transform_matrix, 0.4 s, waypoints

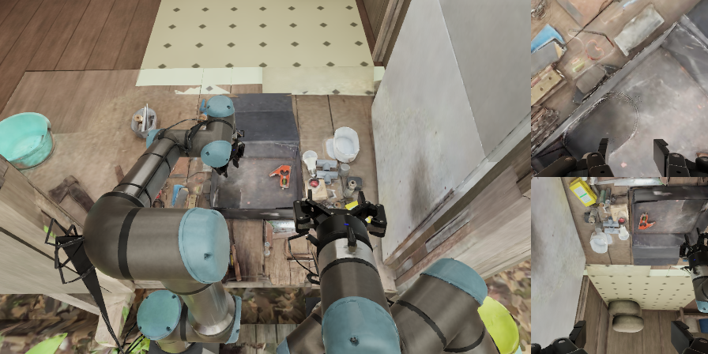R 146 -164 566, 86 -10 -50, 9 100 -5, 87. L 489 92 143, -1 0 -100, 74 -68 -1, 50. Camera -145 -39 1086, 54 1 -84, 0 -100 -1
right matrix: -0.500 0.086 0.862 0.146 0.001 0.995 -0.098 -0.164 -0.866 -0.048 -0.498 0.566; gripper: 0.087
left matrix: 0.678 0.735 -0.007 0.489 0.735 -0.678 0.003 0.092 -0.002 -0.007 -1.000 0.143; gripper: 0.050

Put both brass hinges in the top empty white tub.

left matrix: 0.991 0.132 -0.006 0.426 0.132 -0.991 0.001 0.235 -0.006 -0.002 -1.000 0.129
